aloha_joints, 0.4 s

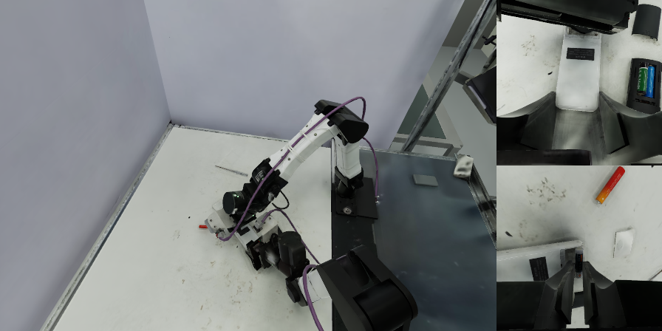R joints 37 111 72 -27 18 -17, 362 -104 33, 50 1 -87, 68 -63 38, 9. L joints -55 111 36 51 -15 -7, 285 -34 19, 71 -58 -39, -63 -78 1, 55. Camera 234 381 826, 12 -67 -73, -98 -19 1
[-0.966, 1.935, 0.631, 0.892, -0.259, -0.128, 0.61, 0.643, 1.931, 1.259, -0.469, 0.306, -0.304, 0.10]

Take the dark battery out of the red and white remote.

[-0.969, 1.952, 0.615, 0.828, -0.249, -0.124, 0.23, 0.620, 2.206, 1.790, -0.768, 0.234, 0.184, 0.00]
